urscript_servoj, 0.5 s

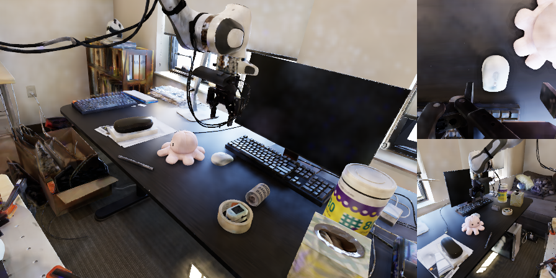R joints -14 30 13 -98 -8 128 10, 671 -31 185, 0 1 -100, 13 99 1, 79. Camera 60 -447 474, 72 54 -44, 64 -76 13
servoj([-0.2447, 0.5319, 0.2264, -1.7075, -0.1340, 2.2409, 0.1733])
rq_move(26)

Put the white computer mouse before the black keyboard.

servoj([-0.2447, 0.5368, 0.2264, -1.7015, -0.1367, 2.2409, 0.1732])
rq_move(29)
